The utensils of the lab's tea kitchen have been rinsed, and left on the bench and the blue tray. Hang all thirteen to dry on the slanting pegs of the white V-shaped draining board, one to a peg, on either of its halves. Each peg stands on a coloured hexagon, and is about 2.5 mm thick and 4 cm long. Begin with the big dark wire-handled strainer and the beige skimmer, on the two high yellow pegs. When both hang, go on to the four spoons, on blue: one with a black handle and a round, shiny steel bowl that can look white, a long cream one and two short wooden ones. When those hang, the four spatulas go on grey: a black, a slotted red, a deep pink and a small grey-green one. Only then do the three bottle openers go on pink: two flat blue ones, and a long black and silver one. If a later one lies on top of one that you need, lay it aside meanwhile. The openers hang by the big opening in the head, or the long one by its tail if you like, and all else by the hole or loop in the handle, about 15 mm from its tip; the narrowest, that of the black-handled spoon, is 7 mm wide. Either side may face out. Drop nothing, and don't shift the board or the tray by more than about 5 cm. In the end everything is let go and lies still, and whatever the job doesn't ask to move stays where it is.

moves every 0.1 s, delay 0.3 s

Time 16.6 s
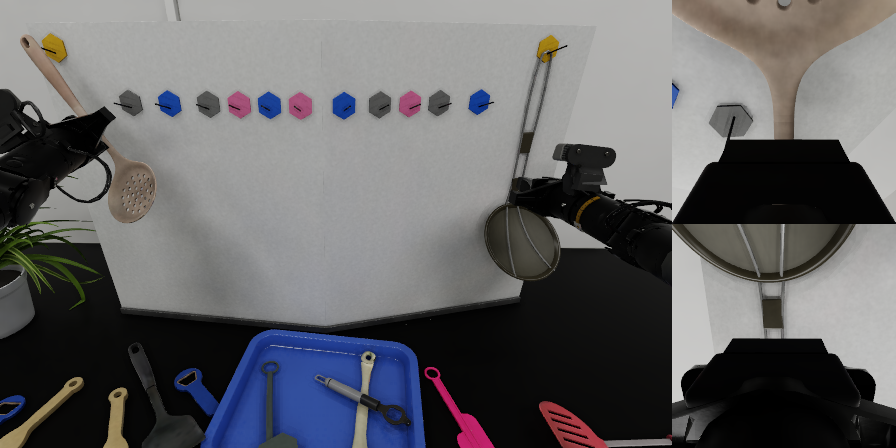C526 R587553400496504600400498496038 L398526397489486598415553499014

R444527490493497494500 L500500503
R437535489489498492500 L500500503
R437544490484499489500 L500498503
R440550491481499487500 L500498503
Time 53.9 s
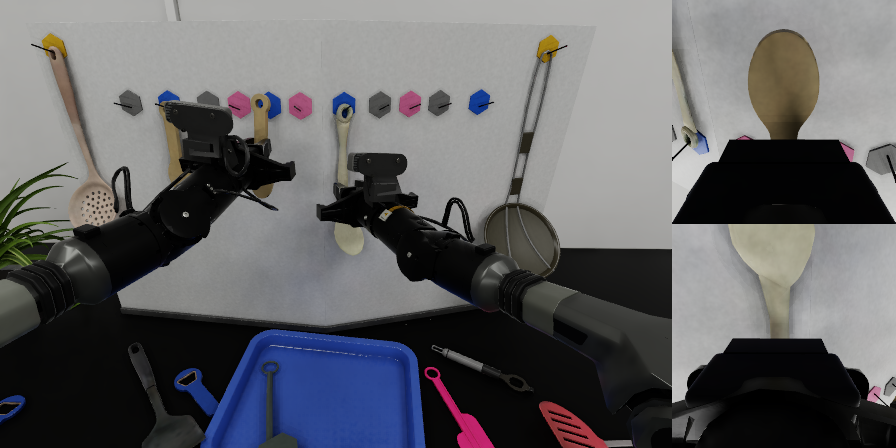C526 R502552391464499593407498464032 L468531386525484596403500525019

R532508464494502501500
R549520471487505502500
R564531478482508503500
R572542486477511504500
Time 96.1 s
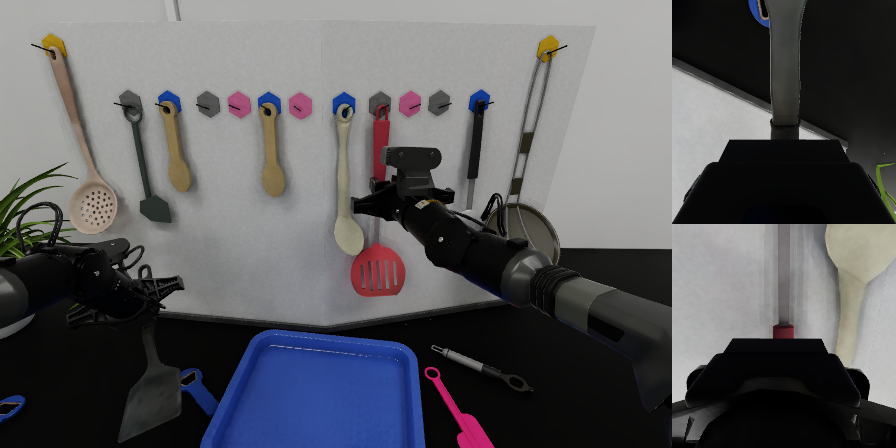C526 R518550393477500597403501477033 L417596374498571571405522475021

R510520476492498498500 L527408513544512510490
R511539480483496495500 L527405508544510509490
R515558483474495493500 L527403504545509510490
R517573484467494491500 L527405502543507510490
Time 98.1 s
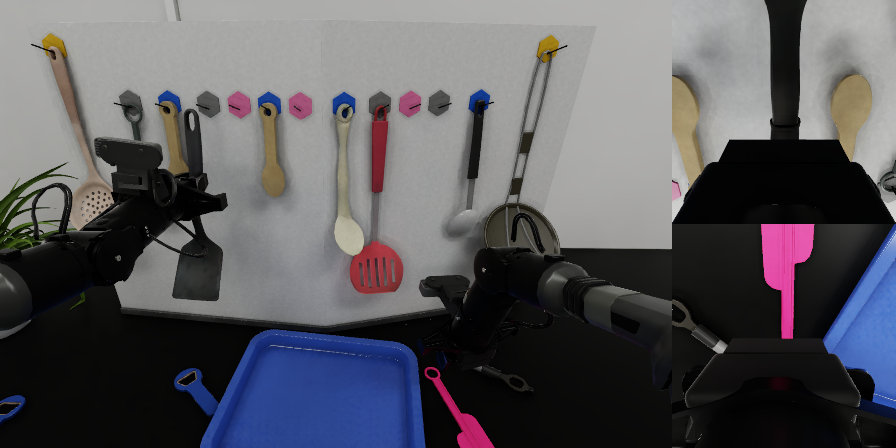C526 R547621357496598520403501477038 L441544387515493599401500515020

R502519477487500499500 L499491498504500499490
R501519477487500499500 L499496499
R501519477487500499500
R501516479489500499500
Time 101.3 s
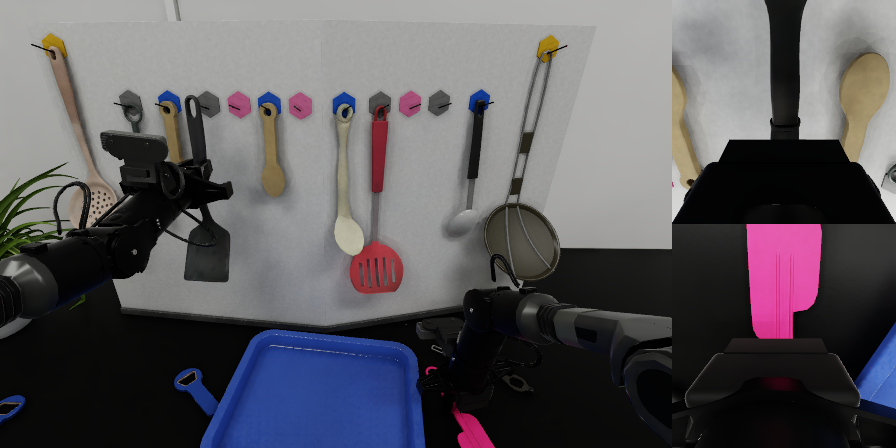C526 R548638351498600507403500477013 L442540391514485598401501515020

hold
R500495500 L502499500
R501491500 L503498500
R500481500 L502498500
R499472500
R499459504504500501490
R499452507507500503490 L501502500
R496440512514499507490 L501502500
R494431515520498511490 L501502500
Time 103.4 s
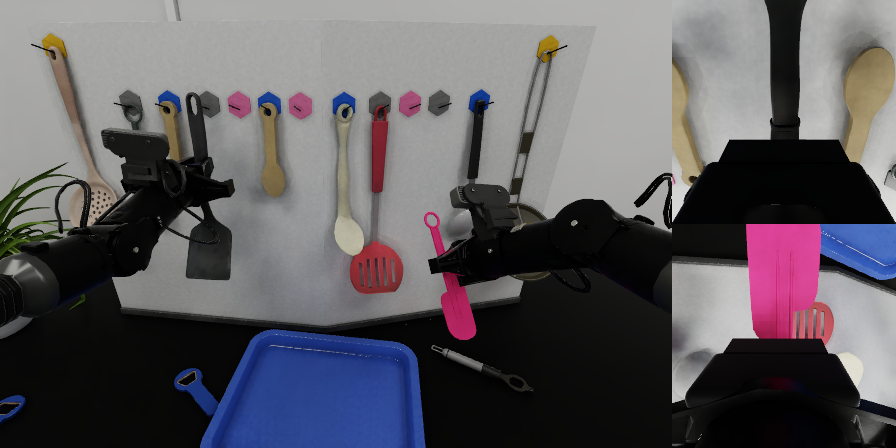C526 R540570370467554578407495464013 L442539391515485598401501515020

R516413524531512508490
R515424523527511507490
R513447525519509506490
R511463526513508505490
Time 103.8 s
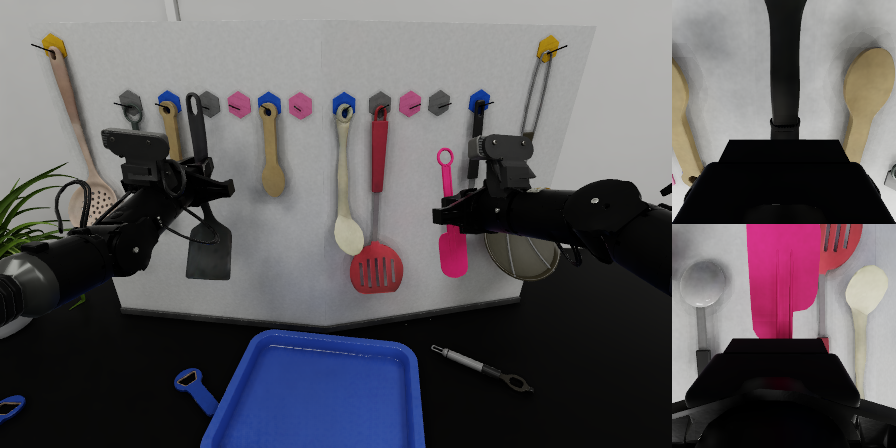C526 R542546378471523593404500471013 L442539391515485598401501515020

R510474522509506504490
R509478518508505503490
R507478510507504502490
R507477504507504503490
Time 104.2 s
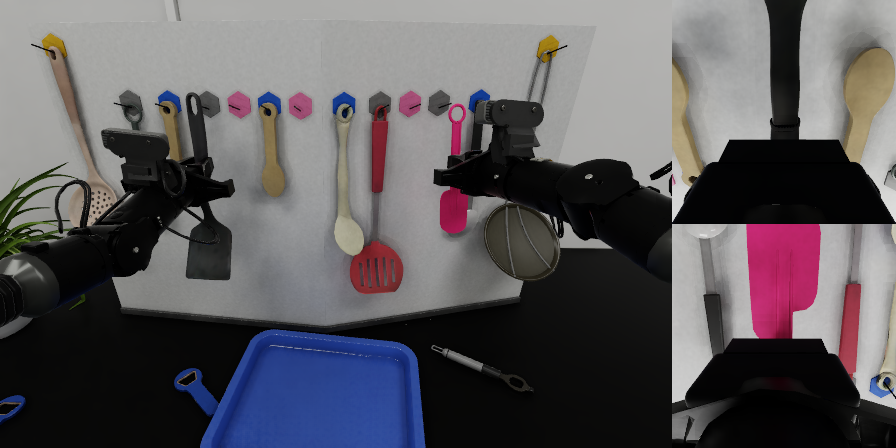C526 R545539388476511597403500476013 L442539391515485598401501515020

R507476500507504503490
R507475499507504503490
R507476498507504503490
R507476498507503503490
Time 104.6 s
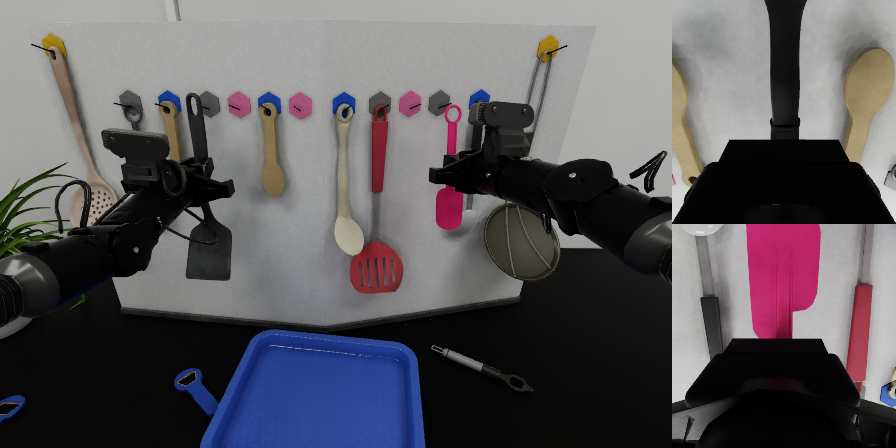C526 R545539390477511597403500477013 L442540391515485598401501515020

R505480498505503502490
R503486498504501501490
R502492498
R501497498
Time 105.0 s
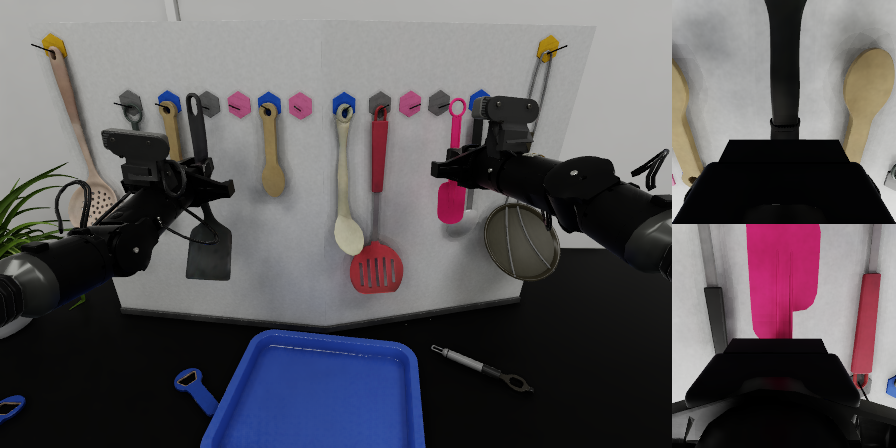C526 R546535390479506598402499479013 L442540391515485598401501515020

R500498499
hold
hold
hold
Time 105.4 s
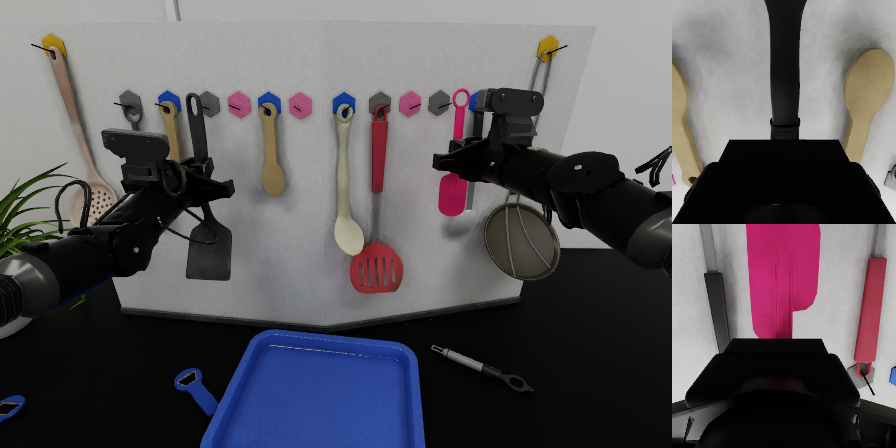C526 R546533390479504598402500479013 L442540391515485598401501515020

R498502503 L499501501
R497504507 L497502502
R496505511 L497502503
R495507514 L498502505
R495510515 L498502506
R495509514 L499502506
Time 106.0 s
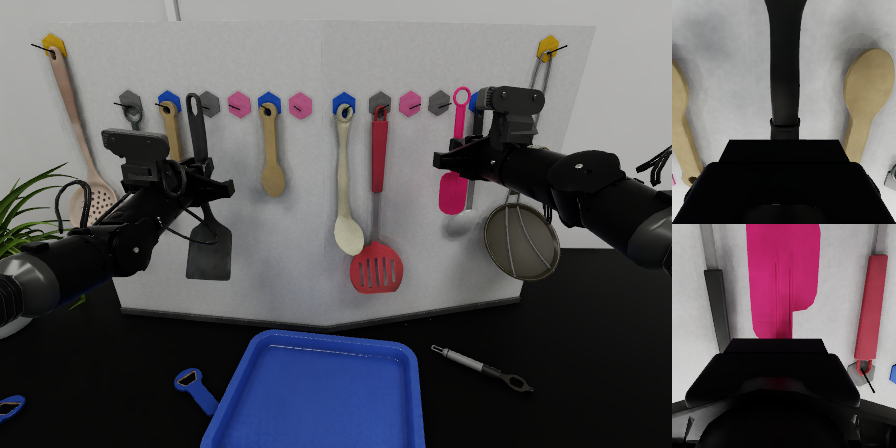C526 R546533391480504598402500480013 L442540391515485598401501515020

R495507513 L499501507
R496506512 L498501507
R496505512 L498500507
R496505512499499500490 L498500507
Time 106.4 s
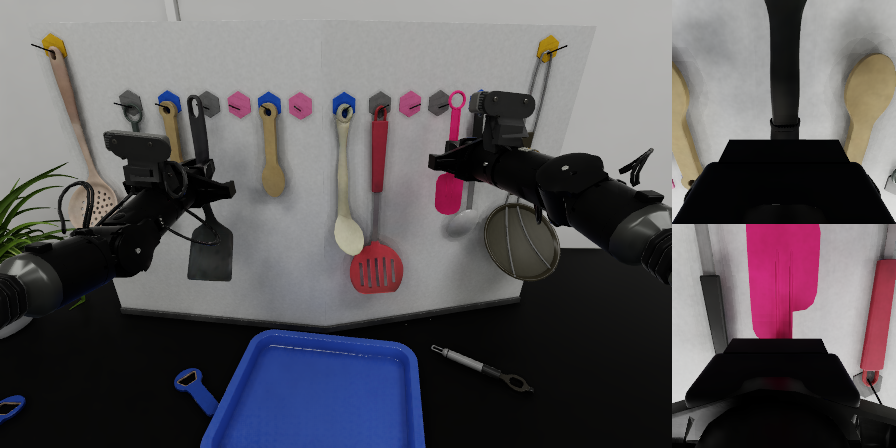C526 R545535395480504598402500480013 L442541392515485598401501515020

R495507513 L499500507
R495508513 L498500506
R494511510 L498500506
R495513508498498498490 L498500506
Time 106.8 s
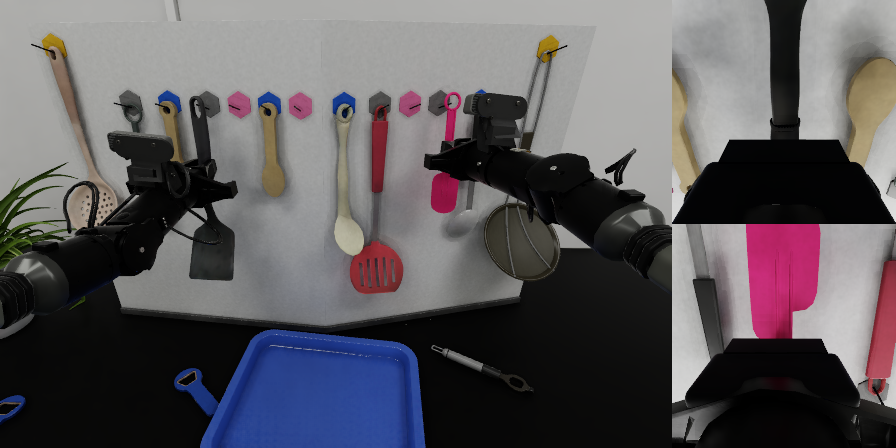C526 R545536399480504598402498480013 L443541393515485598401501515020

R496509504 L499500507501499500490
R496505502 L499500507
R495502500 L498499506
R495502500 L497498505
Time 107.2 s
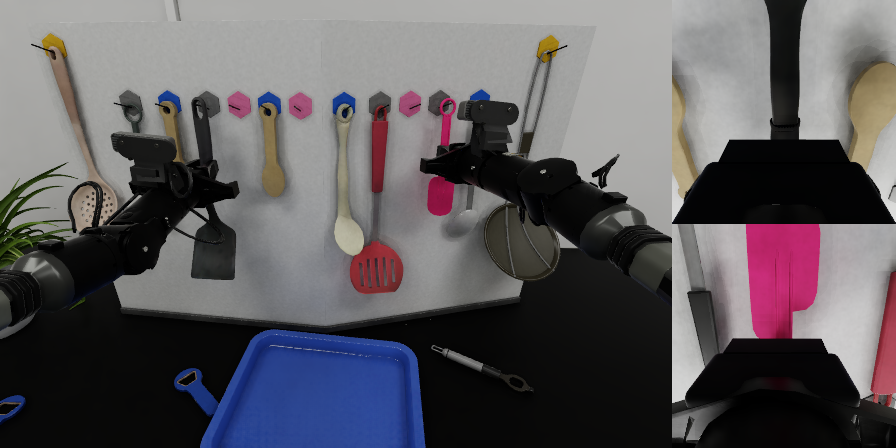C526 R545539401480505598402499480013 L443542395515485598401501515020

R495502500 L497497503
R495502500 L497497502
R496502500 L497497502
R497502500 L497497502
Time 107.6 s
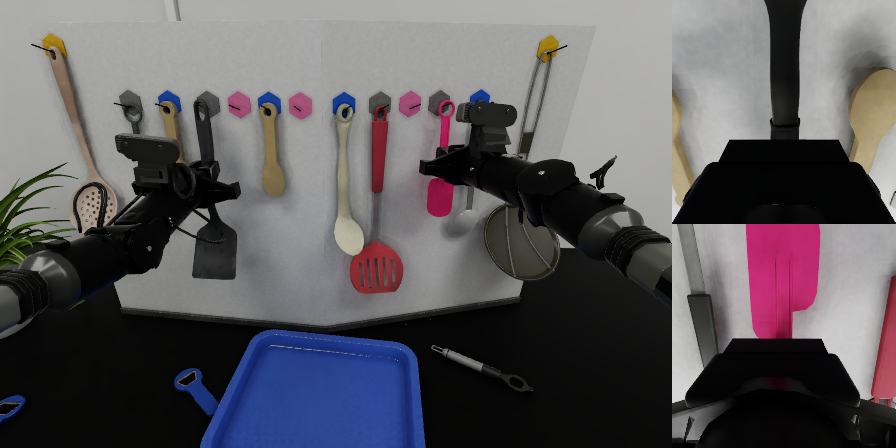C526 R545539401479505598402500479013 L443542396515486598401501515020

L497497502
L498498501
hold
hold
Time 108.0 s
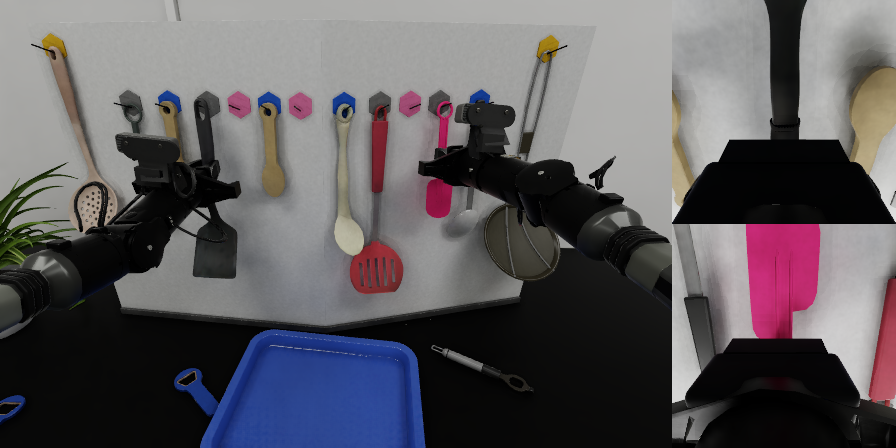C526 R544540401478506597402500478013 L443542396514485598401501515020

hold
R500500500500500500516 L500501503
R500500500500500500516 L500502506
R502500495500500500513 L500505506
R504501490 L500507506
R505502481499500500500 L499506503499500500490
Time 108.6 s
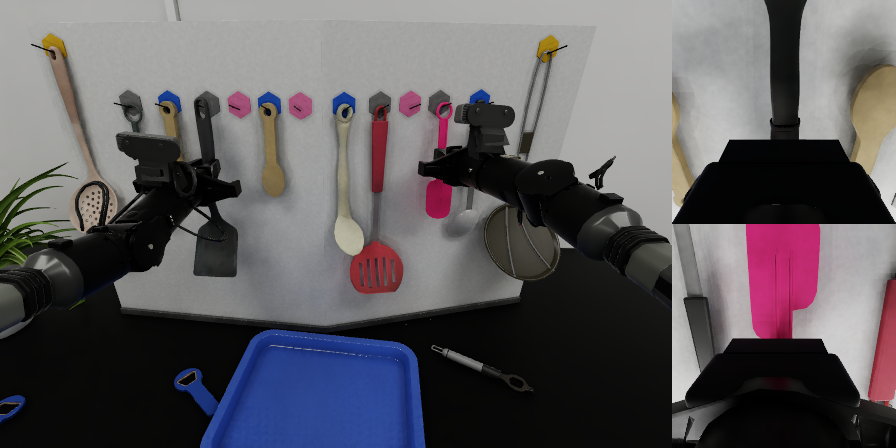C526 R544539401478506597402500478027 L443542397514485598401501515020

R506501474 L499502501
R506509476497500499500
R504517480495498497500
R500540484490494493500 L499501500500500500514
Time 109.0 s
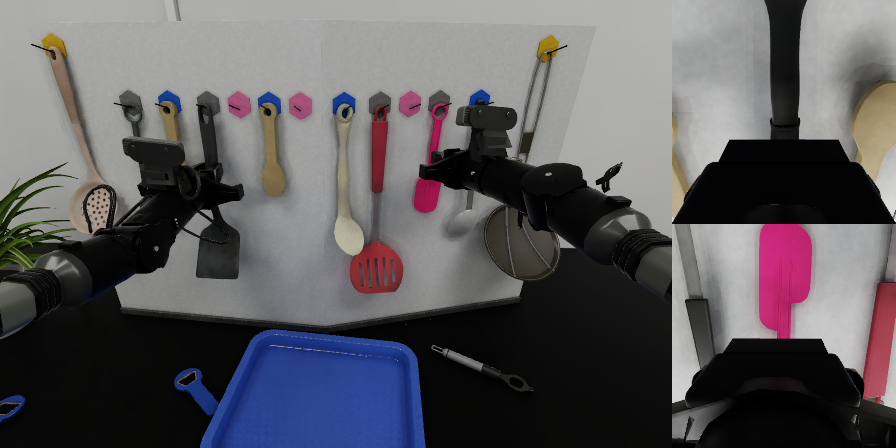C526 R543540397477507597403500477028 L443544398514486598401501515020

R495560486485490489500 L499501500500500500514
R490577484480485486500 L500502495500500500511
R488586483478482485500 L502503490
R490590479476480484500 L500506479
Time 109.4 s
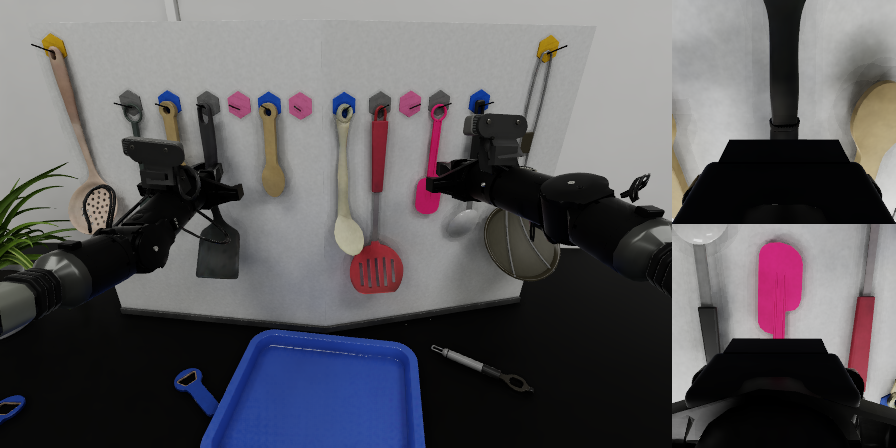C526 R544547390474515595404504473028 L443544399514486598401501514032

R493592478475480484500 L499505470
R499594477473480484511 L488509467497499502500
R504595475471479483511 L479515469493497504500
R513592474469480483506 L466531474485494507500
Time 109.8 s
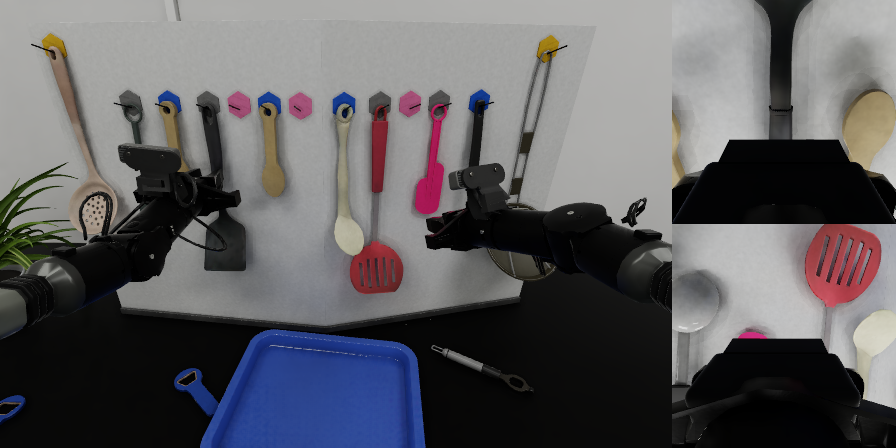C526 R540571384460540583413512452028 L442547394514487598401501514033

R520588474469480483500 L452546478478491510500
R532580478469483483500 L444559481472490512500
R542575481469485482500 L441565482469491512500
R546564487473489483500 L440566481467491510500
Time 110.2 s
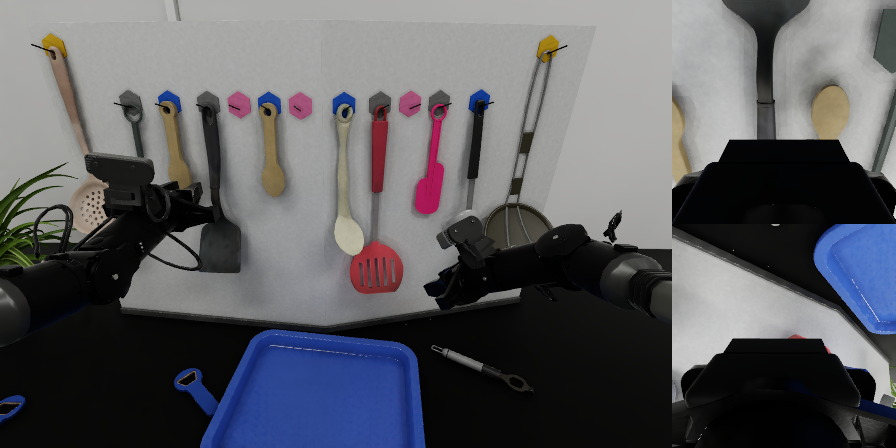C526 R543599377456570556429512430039 L432552384509498600400497509033

R547554491476492484500 L440566480466492509500
R535539493482495489500 L441565476466493507514
R524529492486497493500 L442563473465494506514
R512518489490499498500 L444559469466495503508
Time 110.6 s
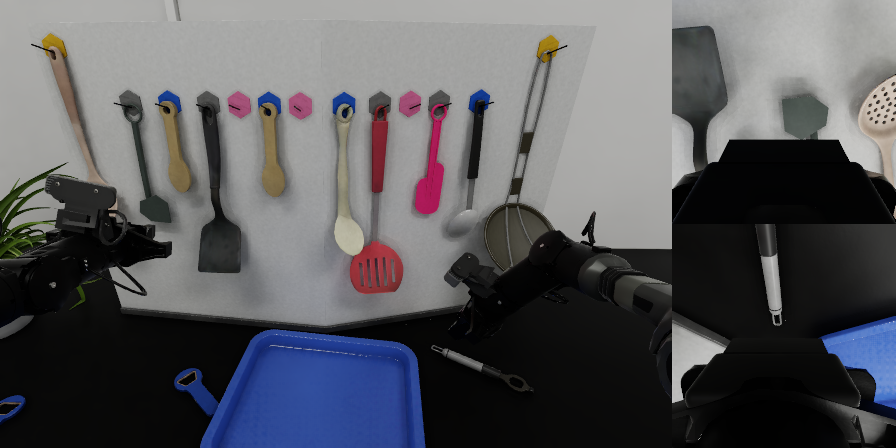C526 R559620375468590528443506418039 L408572377494534594401484499036

R505511488492500500500 L444559467465495501500
R502507488493500502500 L445562463464496499500
R502506488494500502500 L446564459462497497500
R501507487494500502500 L448563455462498494500
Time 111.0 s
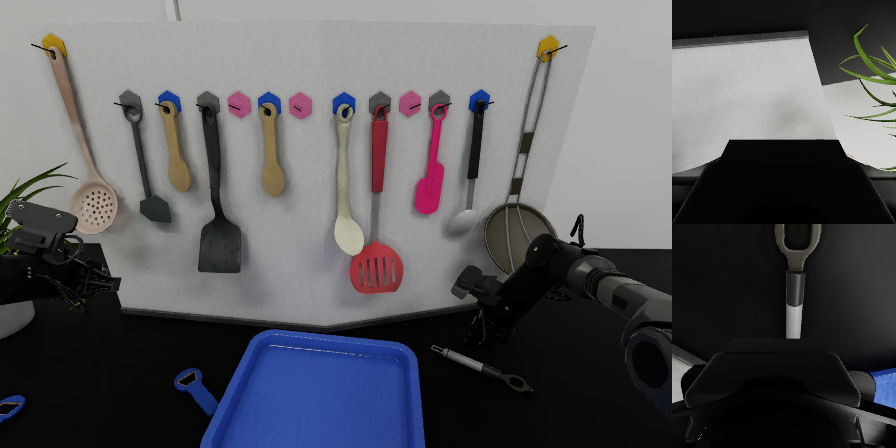C526 R563624376472593524445505417039 L388586368485562577402478498047

R501507487494500502500 L450563451463499491500
R500506488494500502500 L454564449464501488500
R499504492496500501500 L458566447465501485500
R499503495 L470566452469502483500
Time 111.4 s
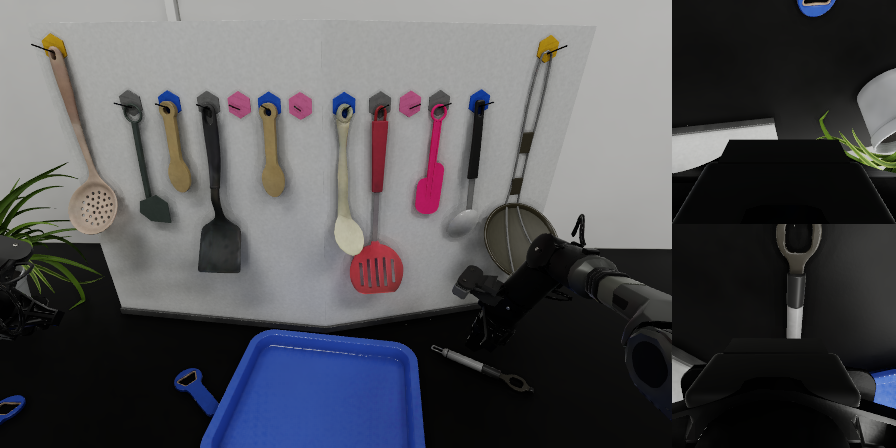C526 R563625376472593522445504417039 L369599357483582554402480500047

R499502498 L481564457473502483500
L497552468480503485500
L509541476485503487500
L516526483489503490500
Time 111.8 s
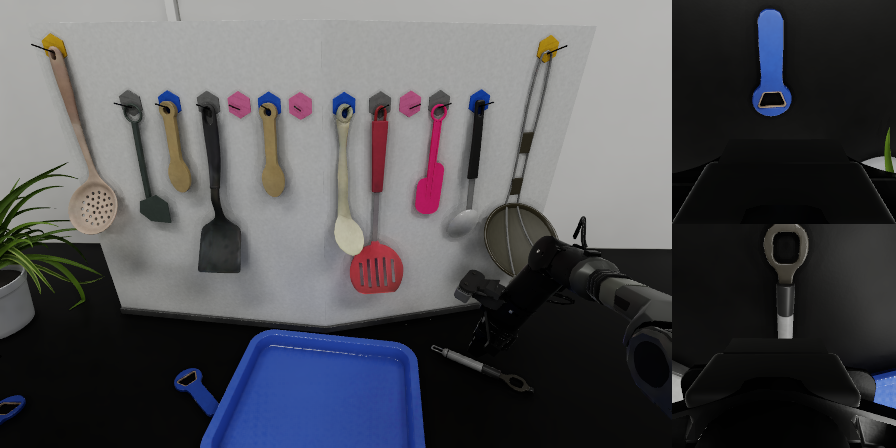C526 R563626373472594519445500417039 L351618344492596527400491502047

L518517486492503491500
L518513486492502491500
L518512486492502492500
L518512487493502492500
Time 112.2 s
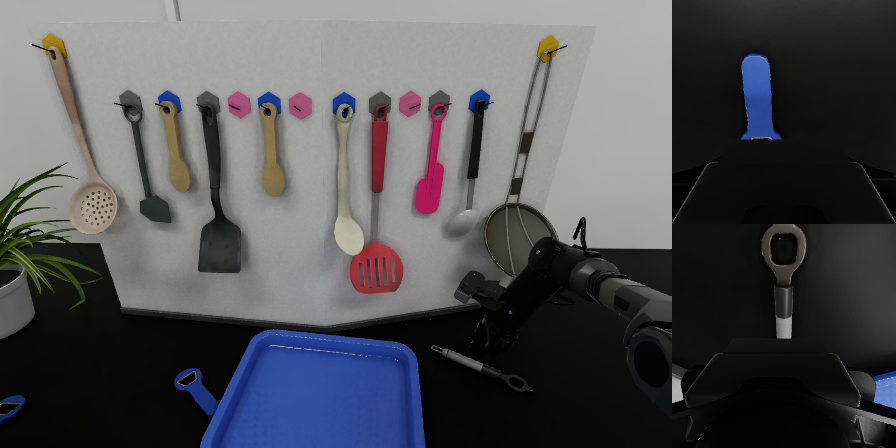C526 R563626373472594519445500417039 L350624342494597523400494503047

L518512487493502491500
L517511487493501492500
L515509489494501493500
L511506493496500495500
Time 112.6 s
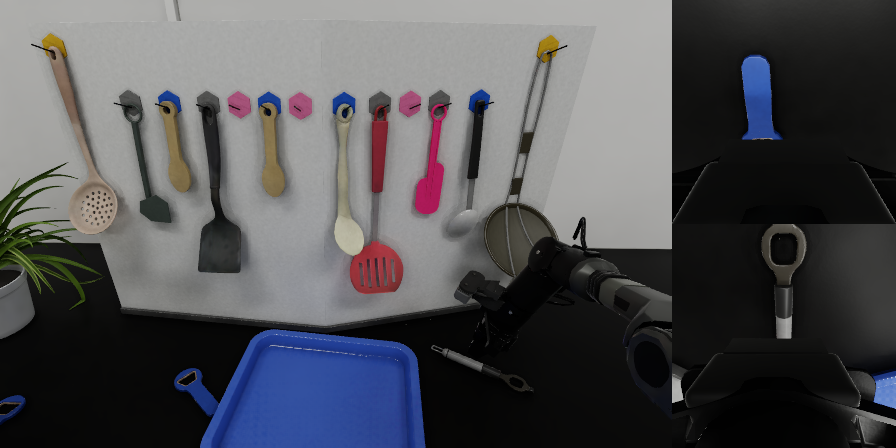C526 R563626373472594519445500417039 L351625341496598521400495504047

L507503497498500497500
L504501499
L502501500
hold
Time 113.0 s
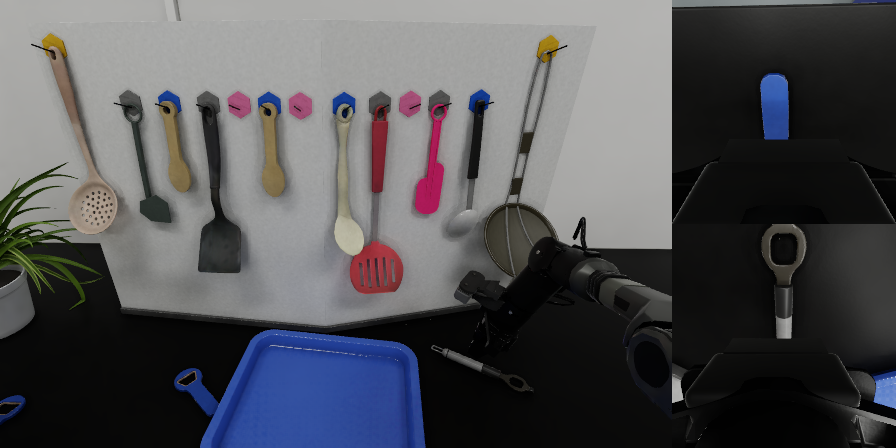C526 R563626373472594519445500417039 L354626339501599517400500505047

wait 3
R500507500 L500507500
R500513500499500500500 L500514500
R500523500 L500524501
R500532501 L498529503
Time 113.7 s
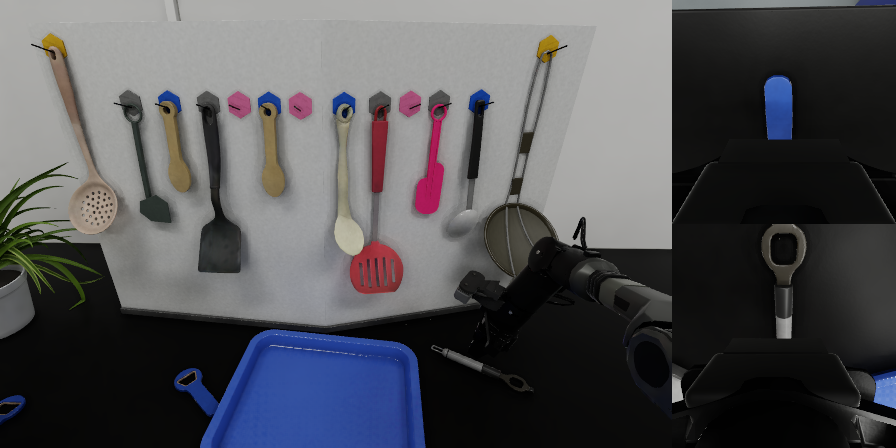C526 R563626373471594519445500417039 L354627338502599516400501505047

R500530501 L497525504
R501525501 L496519504
R501515501 L496510504
R501508501 L496503503
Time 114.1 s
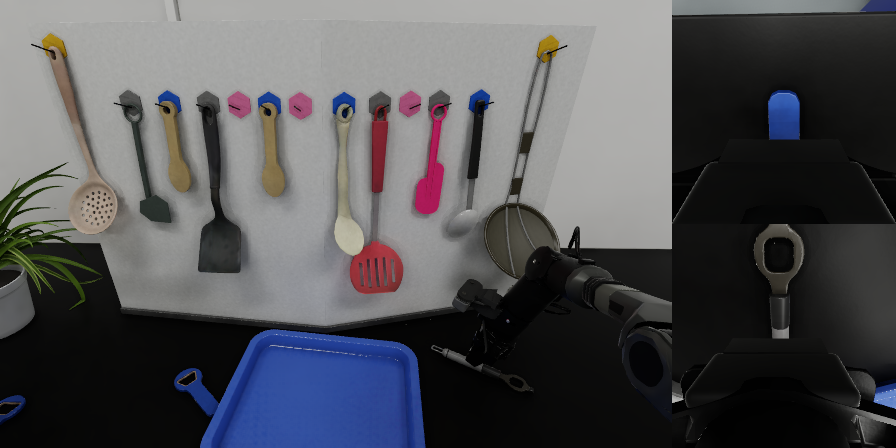C526 R563633373471594517444498417039 L355635337503599515400502505047

R501505501 L497500503
R501504500 L497500502
R501504500 L497500502
R501503500 L497500502
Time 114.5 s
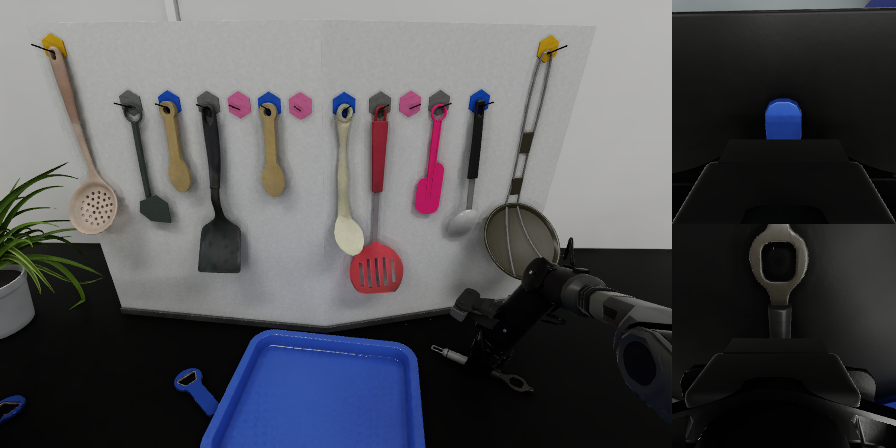C526 R563636373471594518445499417039 L355638338503599515400502505047

R500501500499500500460 L497500502501500501460
R500500500499500500460 L498500501500500501460
R500499500500500500475 L499500500500500500467
R501499501500500500484 L499500500500500500472
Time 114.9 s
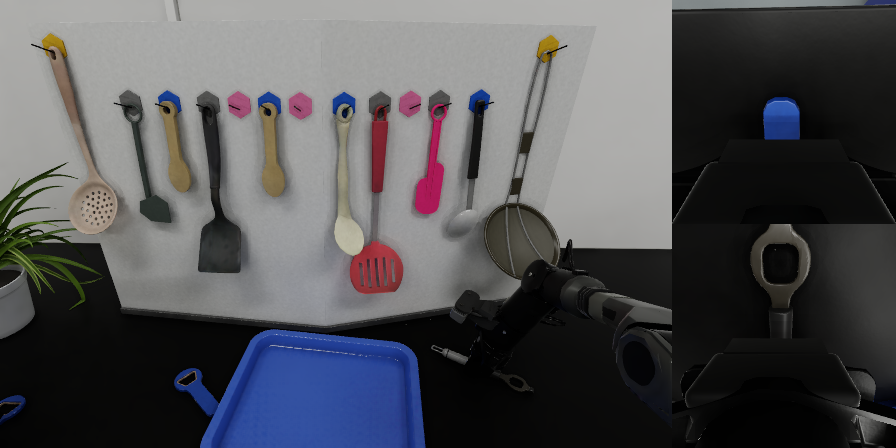C526 R563637373471594518445499417025 L354638338502599516400501505033

R501499501500500500484 L499500500500500500472
R500499501500500500484 L500500500500500500472
hold
hold
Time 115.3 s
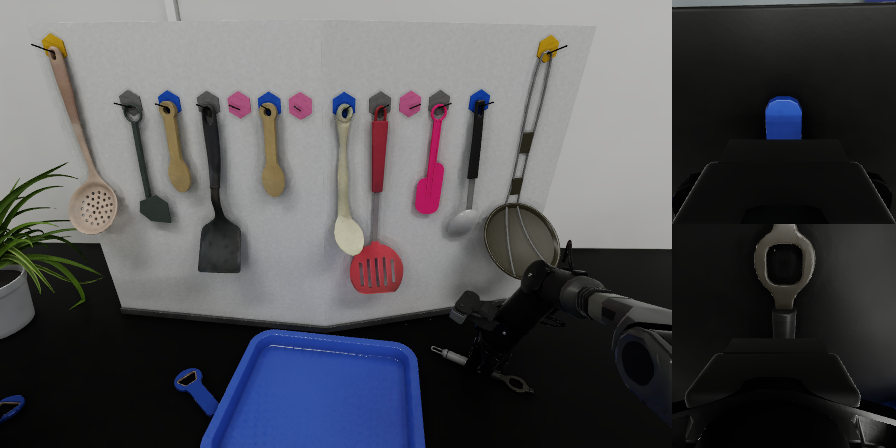C526 R563637373471594518445499417016 L354638338502599516400501505029

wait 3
R500495499 L500495501
R499490500 L501491501
R499482500 L502480501
R500475500 L503470501
R498467500504504498490 L510458505503501502490
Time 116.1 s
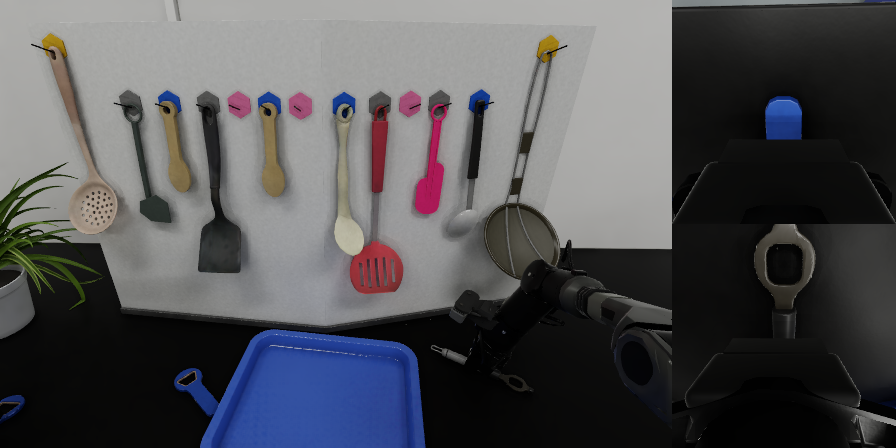C526 R563636373471594517445498417016 L354637338502599516400501505029

R497461499507508496490 L518449509505501505490
R493452503513516495490 L530440517509500508490
R489448506518521495490 L540436522512500510490
R485442514524525498490 L548435524516500510490
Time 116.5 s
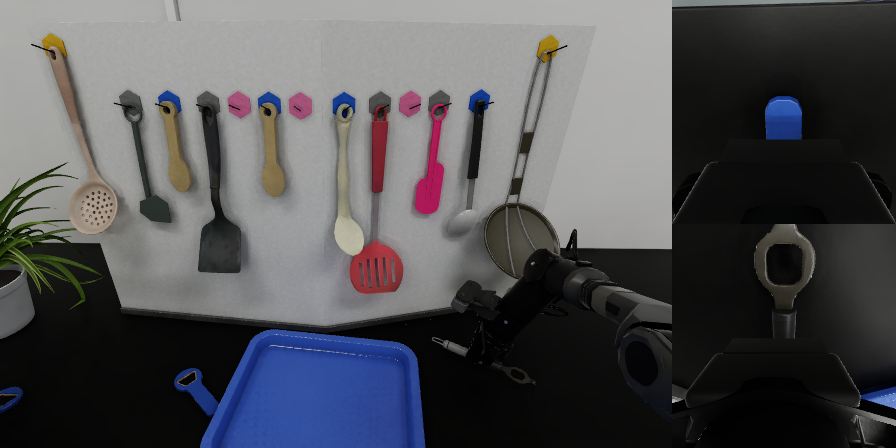C526 R563628373472594520441500419016 L356629340501598518400500506029

R485438519529526501490 L550436527519500510490
R485433523533524504490 L549436529523500509490
R486430525536521507490 L549436531525500508490
R485425526537517509490 L550435530527501506490
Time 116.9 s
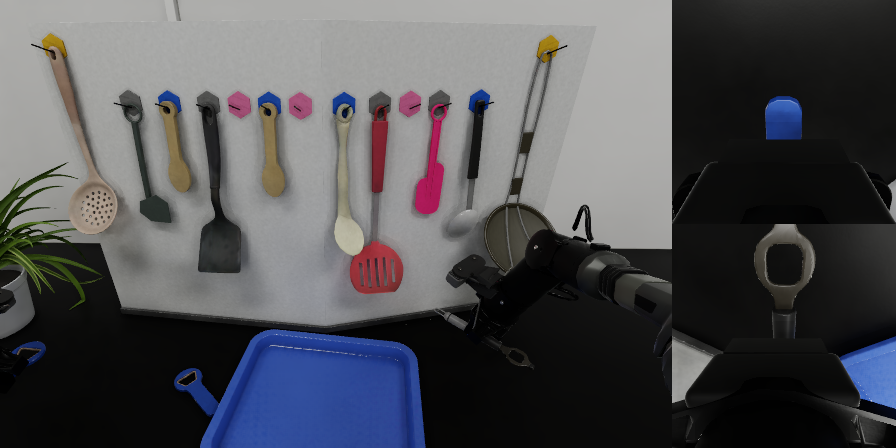C526 R558609375484587547421517441016 L374607348492594534401489507029

R483421525539515511490 L550434530528502505490
R481416522539512513490 L551433529530503503490
R480412519540509515490 L551431529531503501490
R479408515540506516490 L552429527531504499490
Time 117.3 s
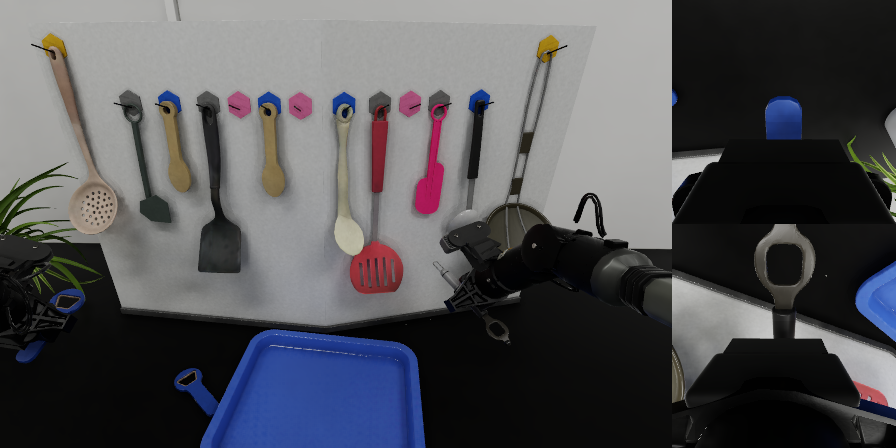C526 R553591381489567574409523465016 L392589356490582556402484506029

R478405510541504516490 L553427526532505498490
R477402505541501517490 L553425524532506496490
R476401499541499518490 L554420523533506494490
R477404495539497517490 L554417521533507493490
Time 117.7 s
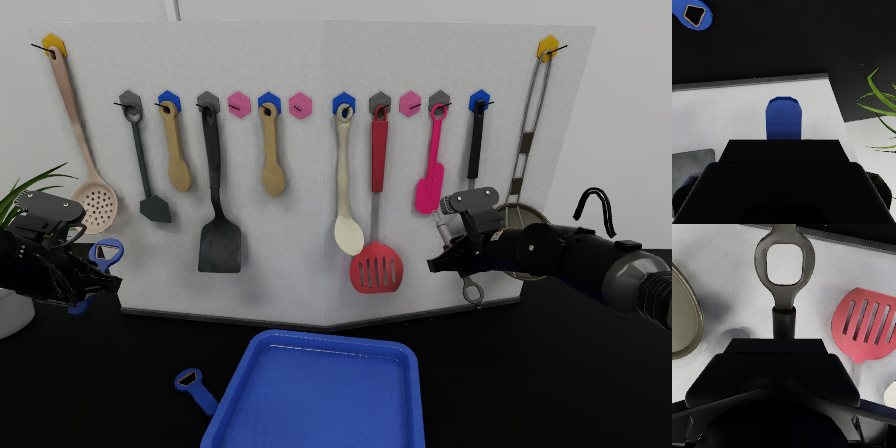C526 R547572384487543590404517479016 L408575361495568573401485507029

R477409491537496516490 L555413520534508492490
R479421490532495512490 L556412519533509491490
R482428489530495509490 L557411519533510490490
R485440494525496507490 L553419522530509490490
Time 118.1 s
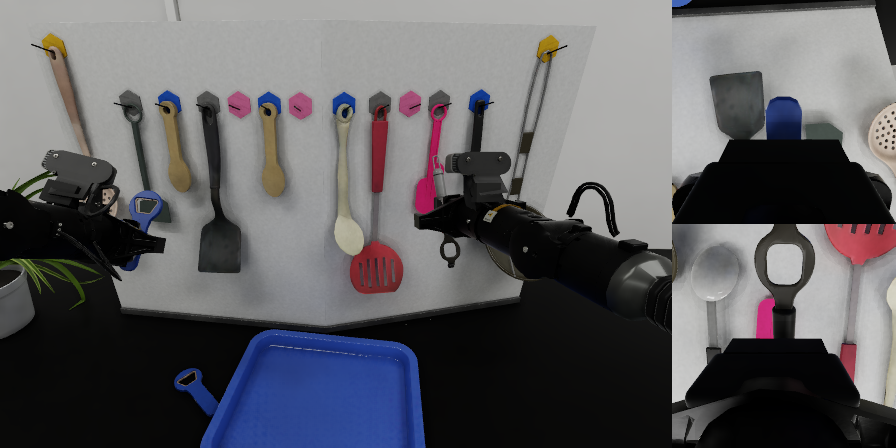C526 R540552385484513598401503483016 L427558366506548587401492511029

R486449499521497504490 L549429526527509491490
R487459504518498501490 L539445529522507493490
R486468507516498500490 L531456531519505496490
R489471503515498500490 L521465525516503497490
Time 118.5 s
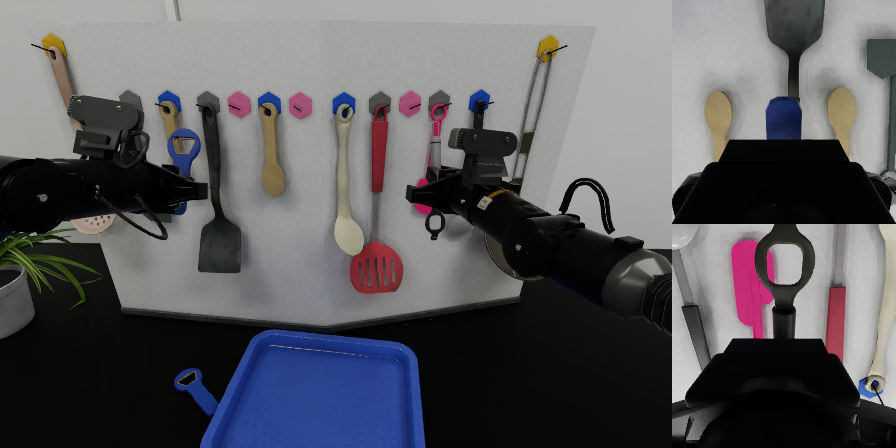C526 R536541385481497598402496481016 L445539372519526595402500520029

R492471499515498500490 L514468519514502497490
R494469495515499500490 L508469509513501498490
R494467494515499500490 L504466503513501498490
R494467494515499499490 L502466499513500498490
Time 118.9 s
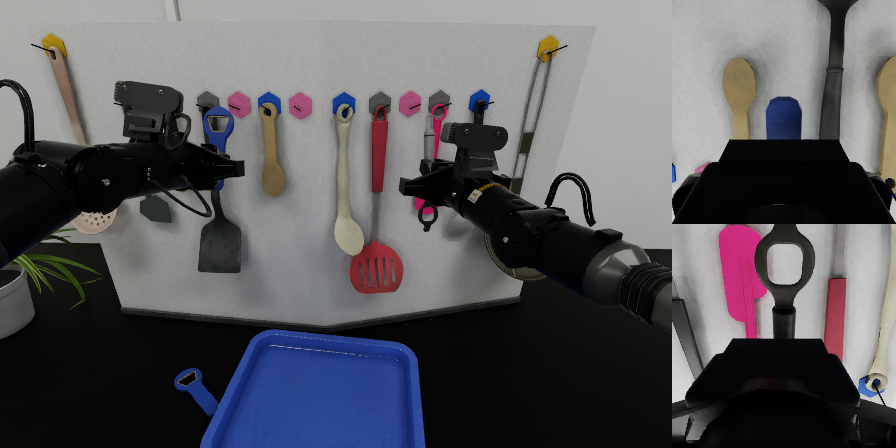C526 R535541389480497598402496480016 L453537382523521595403501524029

R495467494515499499490 L502465498513500498490
R495470494514499500490 L502466498513500499490
R497477495511499500490 L502466498513501499490
R498484496508499500490 L501470498512501499490
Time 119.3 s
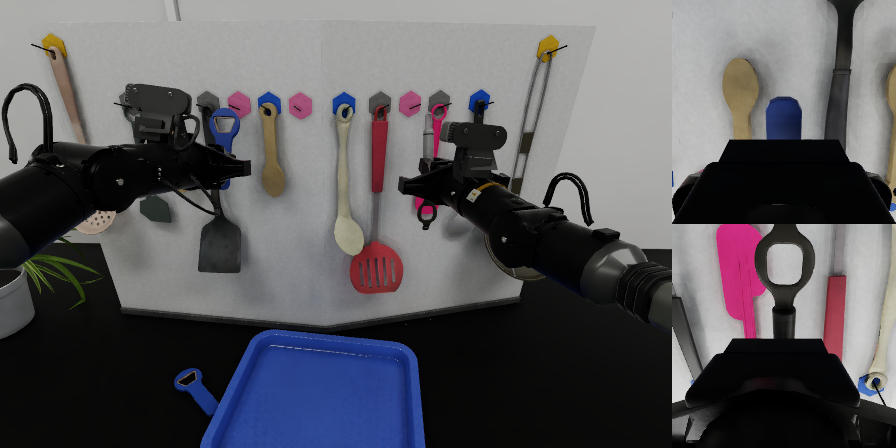C526 R534539388480494598402497480016 L453537383523520595403502523029

R499490498505500500490 L501477499509501499490
R500494499503500501490 L500486499506500500490
R501497500 L500492499503500500490
L500497499
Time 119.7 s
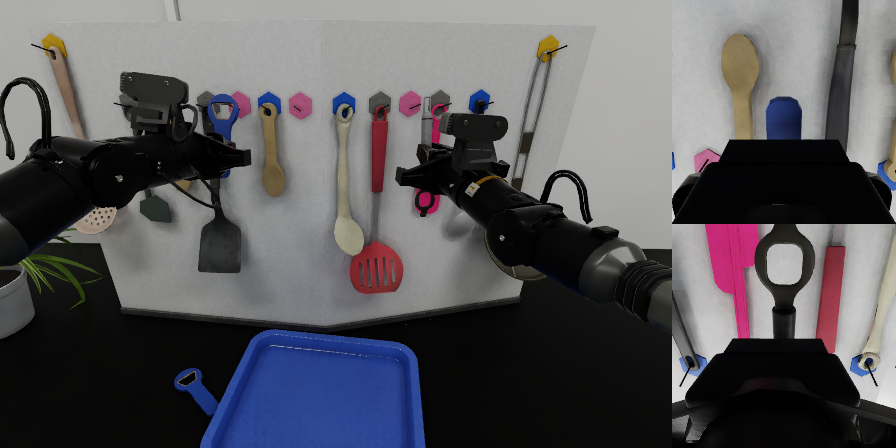C526 R533533387479485597402500478016 L454530383524512596403501524029

hold
hold
hold
hold
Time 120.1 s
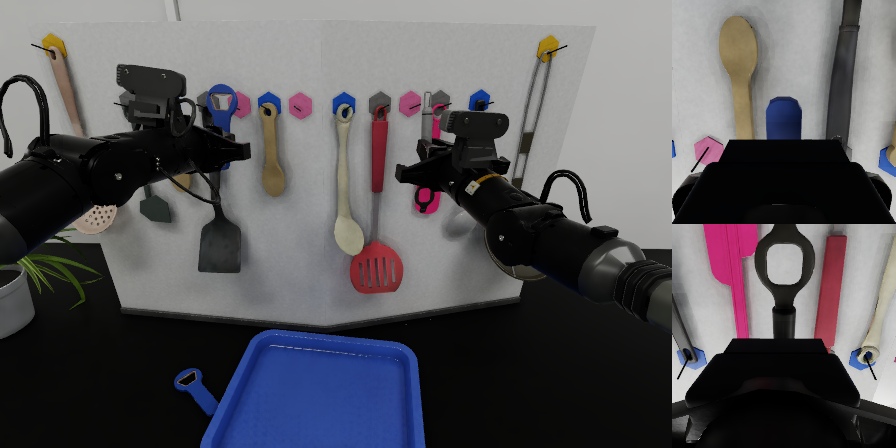C526 R533532388479484596402500478016 L454529383524509597403500524029

R500502503 L499501504
R501503507 L498502508
R500504509 L498503512
R500505511 L499507515500499500490
R501503509 L499510516
R501501507 L499511516
R502499504 L498509515
R503497501 L498507514
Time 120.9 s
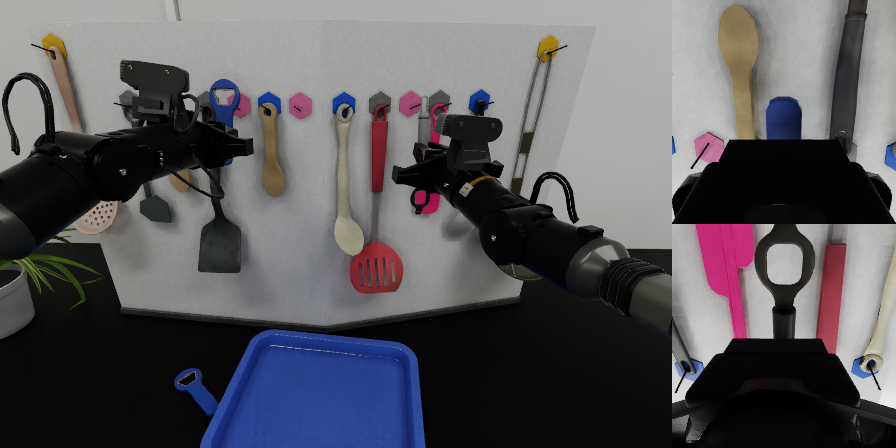C526 R532535391479485596402498478016 L455528385525508597403500525029

R503497500 L498506513
R503496499 L497506513
R504496499 L497508514
R504497499 L497510515
